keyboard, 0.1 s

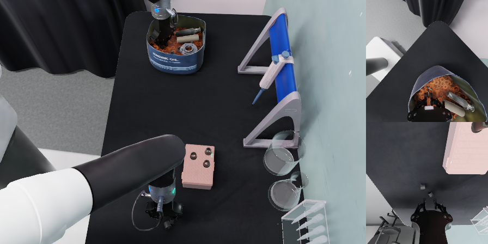R -46 830 172, -1 98 -20, 100 -1 -8, 27. L -66 807 736, -1 100 1, 75 0 66, 9. Camera 888, 0 88 48, 100 0 0

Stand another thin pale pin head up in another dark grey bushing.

R> a1 w2 k1 q6 L> a1 f1 w1 x1
